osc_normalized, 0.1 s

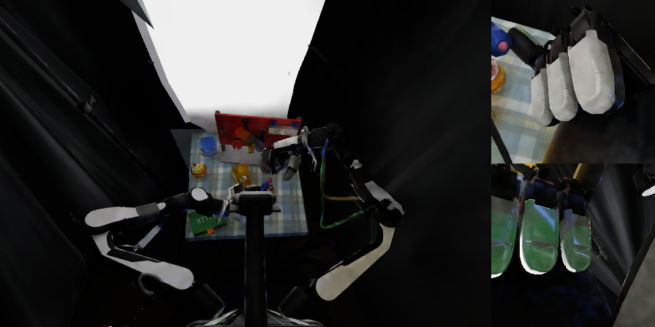R 385 -103 213, -81 56 -17, -57 -71 41, 42, tips 49 112 70, 59 52 81, 27 85 -5, 45 78 -12, 57 81 -32. L 325 -35 190, 75 -49 -45, -64 -71 -30, 18, tips 37 -95 71, 40 -54 77, 18 -76 6, 34 -76 -8, 48 -75 -21. Camera -30 3 1076, 47 2 -88, 1 -100 -1

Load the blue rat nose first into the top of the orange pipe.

[-0.008, 0.018, 0.000, 0.002, -0.034, 0.030, 0.01, 0.000, 0.000, 0.000, 0.000, 0.000, 0.000, 0.000, 0.000, 0.000, 0.000, 0.000, 0.000, 0.000, 0.000, 0.000, -0.009, -0.008, -0.001, -0.014, -0.033, -0.009, 1.00, 0.000, 0.000, 0.000, 0.000, 0.000, 0.000, 0.000, 0.000, 0.000, 0.000, 0.000, 0.000, 0.000, 0.000, 0.000]
